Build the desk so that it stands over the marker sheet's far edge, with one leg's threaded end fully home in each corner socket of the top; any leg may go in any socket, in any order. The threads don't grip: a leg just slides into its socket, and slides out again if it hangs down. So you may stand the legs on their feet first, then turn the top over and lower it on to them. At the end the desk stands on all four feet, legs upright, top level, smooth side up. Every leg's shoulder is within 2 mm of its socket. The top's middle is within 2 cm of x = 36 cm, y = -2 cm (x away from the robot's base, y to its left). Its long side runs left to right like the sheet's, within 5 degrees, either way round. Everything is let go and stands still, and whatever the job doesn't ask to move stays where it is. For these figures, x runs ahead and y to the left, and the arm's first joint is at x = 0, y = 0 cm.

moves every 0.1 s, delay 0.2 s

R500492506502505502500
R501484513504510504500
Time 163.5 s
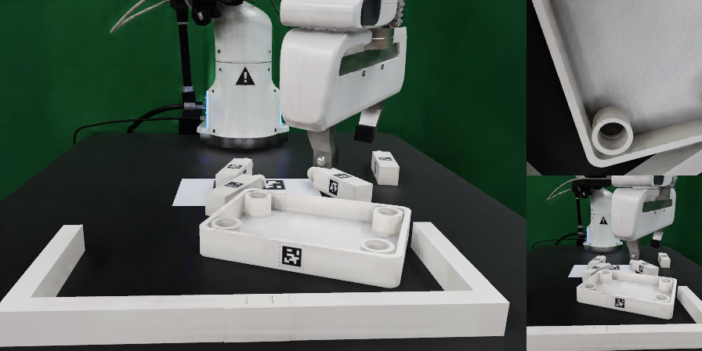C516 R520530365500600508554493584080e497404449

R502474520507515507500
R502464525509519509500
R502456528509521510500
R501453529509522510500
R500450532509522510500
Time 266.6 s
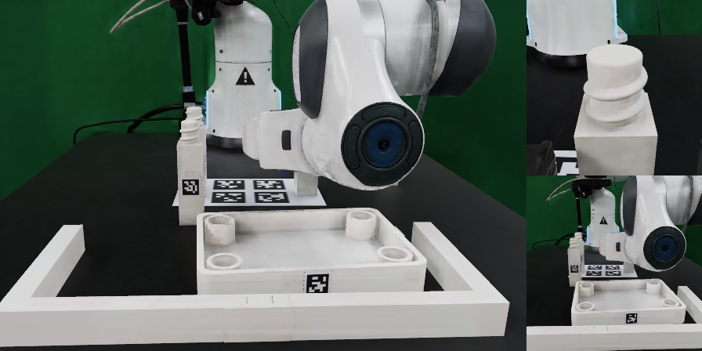C516 R518536415490521597600499510051e507428430

R571503503471508503500
R573509518471508502500
R561514535471508502500
R549516544471509501500
R535515547471509501500
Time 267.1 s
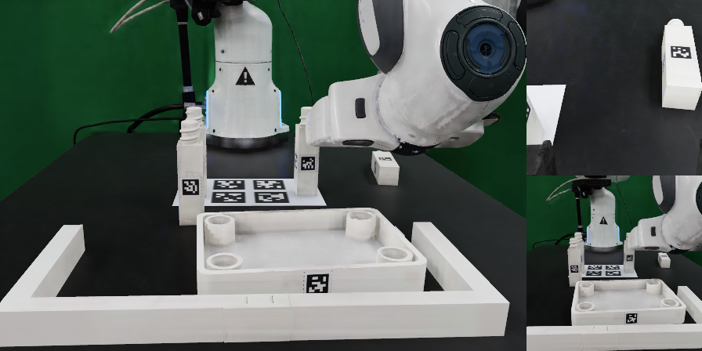C516 R542539411495551586600501505051e512421436

R525513547470509502500
R516510546470509502500
R511508545470508503500
R504502544470508503500
R500498543470507503500
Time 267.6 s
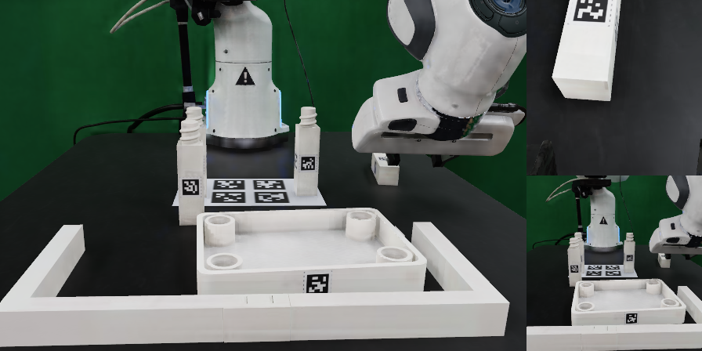C516 R557550427498580561600503500051e518410450

R493488544470507502500
R487480545469507501500
R478469551469507500500
R470462557469507498500
R471473549472506498500
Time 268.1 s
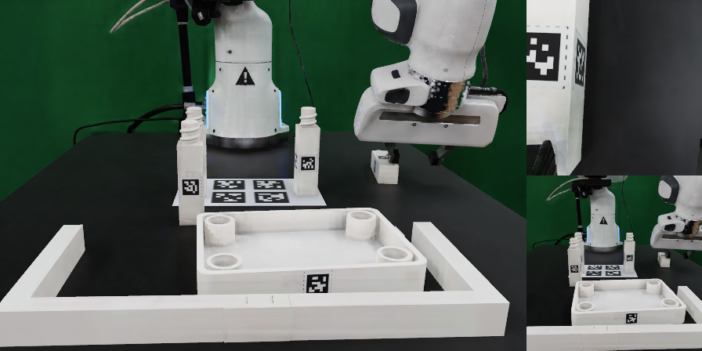C516 R558550440498595532600504497051e519402463

R474487538474506499500
R480499523479505499500
R486508512484504500500
R490507504490504499500
R492505499494504499500
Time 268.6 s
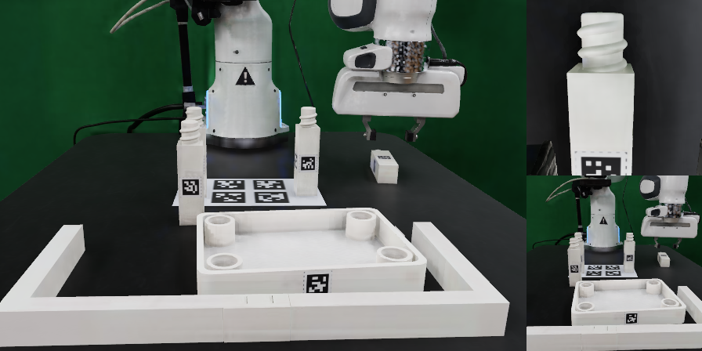C516 R552547455499600503600501494051e519396477

R493502497496504499500
R493500496497504499500
R494498496497504499500
R495498497497504499500
R495498499498503499500
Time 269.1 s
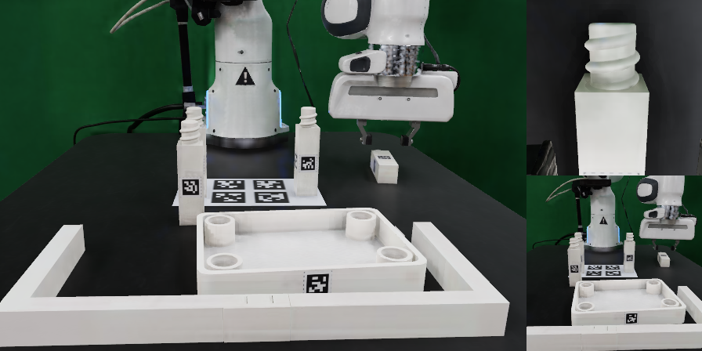C516 R552548455499600501600501493051e522397478

R495499502
R496499503
R497499502
hold
hold
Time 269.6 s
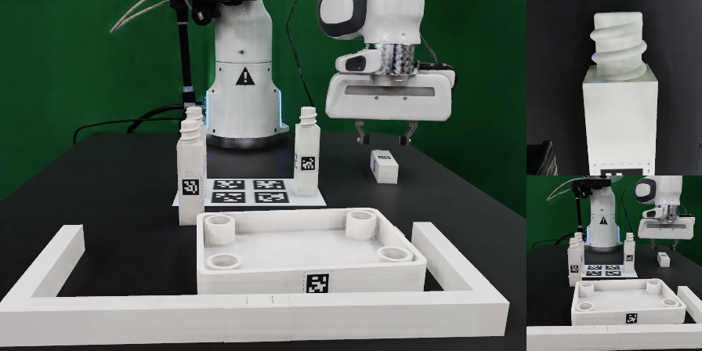C516 R550548455500600499600500491051e522397478

R501498500
R501498500
R501498500
R501498500
R501498500
R501498499
R501498499
R501498499
hold
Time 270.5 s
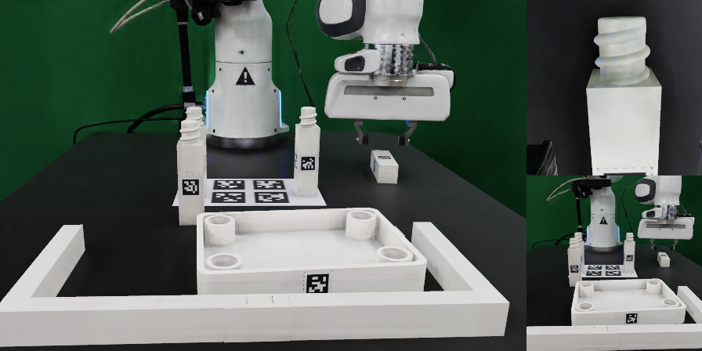C516 R551548455500600499600500491051e522397478

hold
hold
hold
hold
hold
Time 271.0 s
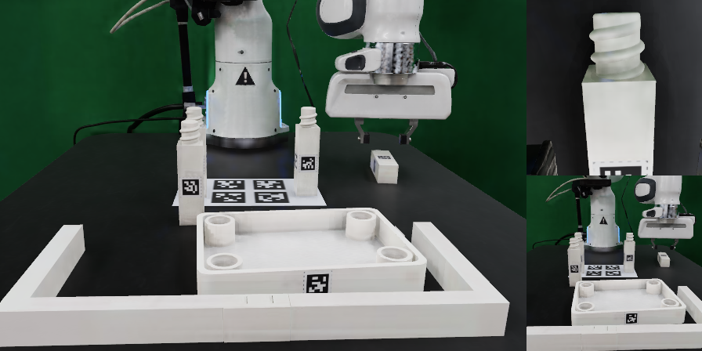C516 R551548455500600499600499491051e524397479

R499505504498499501500
R499510508495499501500
R499517508492499502500
R498523507489500502500
R497528503488500503500
R496530498488500503500
R495528494489501503500
R497524490491501503500
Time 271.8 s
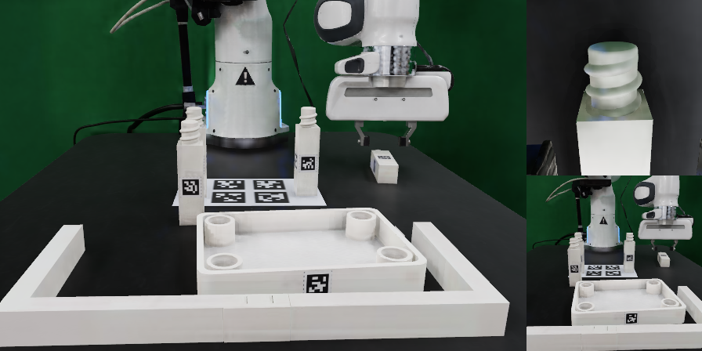C516 R551552459501599489600499493051e531401481

R499518489493501502500
R501513489494501502500
R501510490495501501500
R501508491496501501500
R500508492496500501500
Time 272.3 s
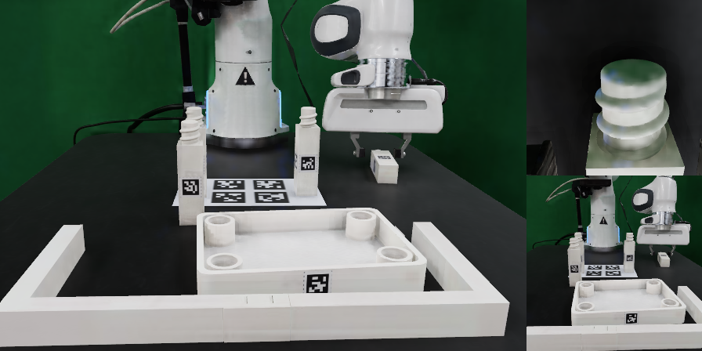C516 R550555458499599486600500492051e538405482

R500508493497500502500
R499508495497500502500
R499506497
R500503499
hold
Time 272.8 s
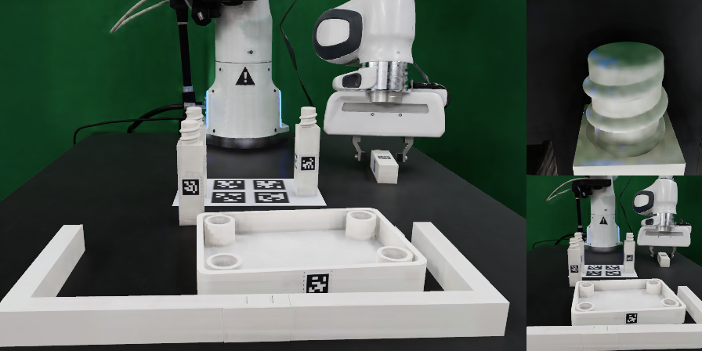C516 R551557456498598482600500491051e541407482

R499497500
R500496500
R499496500
R500496500
R500496500
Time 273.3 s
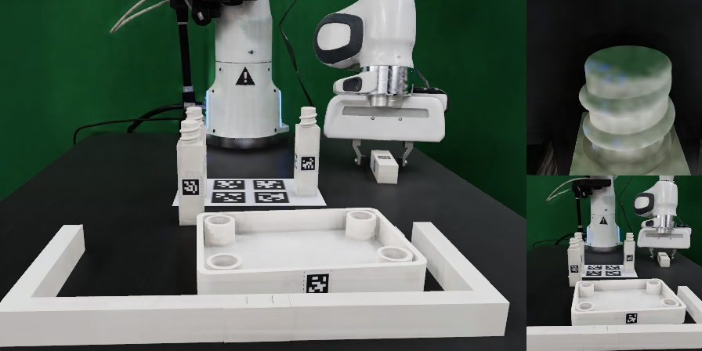C516 R551558456498598481600501491051e543409483

R500496500
R500496501
R500496501
R499497501
R498498501
R497499502
R496499502
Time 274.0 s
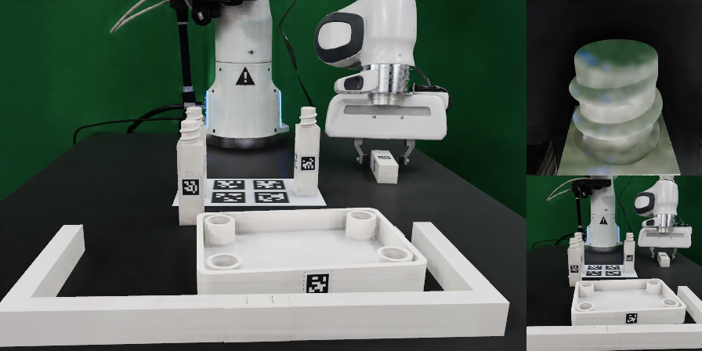C516 R551557456499598481600500492051e542408483

R497500502
R498500502
hold
hold
hold
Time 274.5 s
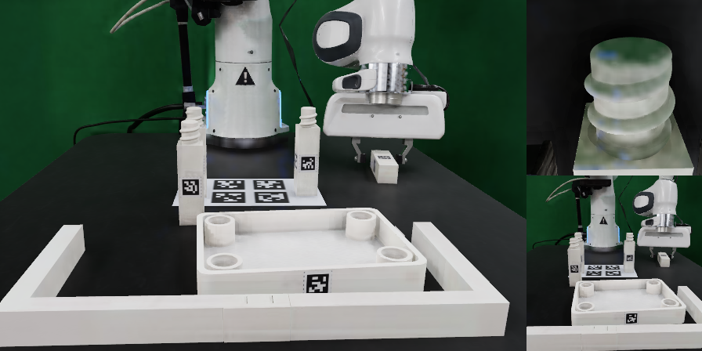C516 R550557456498598482600500491051e542408483

hold
R501500501501499500466
R501500501501499500466
R501500500500500500480
R501500500500500499489
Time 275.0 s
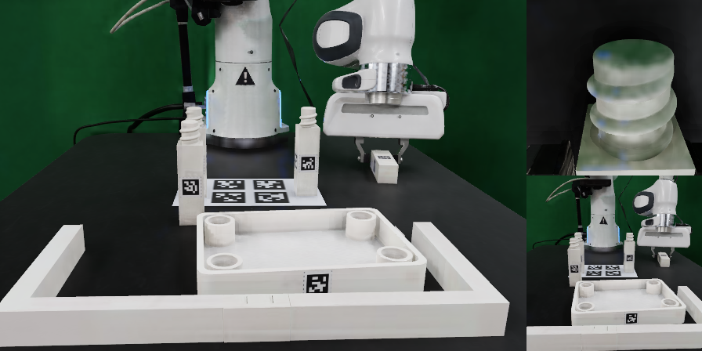C516 R550557456498598482600501492030e542408483

R501501500500500499489
R501501500500500500489
R501493500501500499490
R502485500503499499490
R502476499505499499490
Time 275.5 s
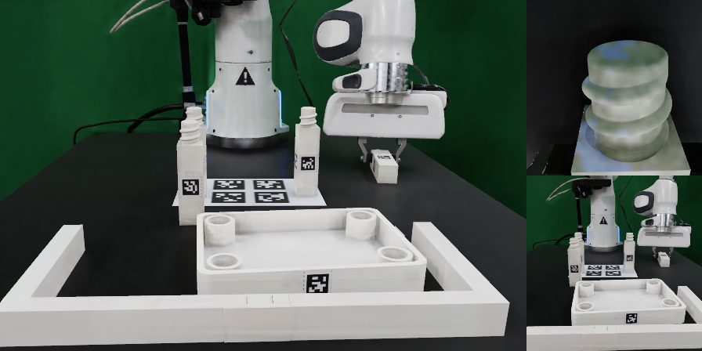C516 R551557456498598483600500491030e539406483

R502468498507500499490
R502463492512499499490
R503461488516499499490
R504469481521498499490
R504477471524498498490
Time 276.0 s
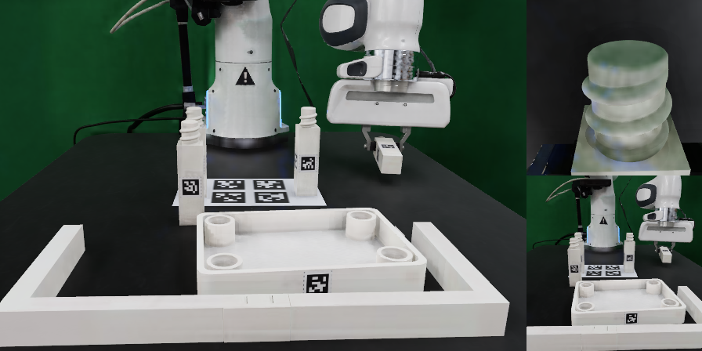C516 R552549455497600494600502492030e529399483

R506486461525498499490
R508493455526499499490
R509495454526499500490
R510495454527499501490
R503492450527499502490
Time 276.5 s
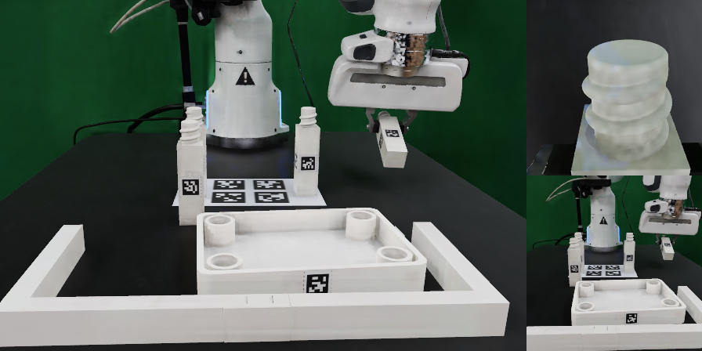C516 R550539443498596529600503498030e513394477

R496490444527498502490
R485490441527498503490
R477491439527498503490
R472500443527497503490
R471508446527497503490
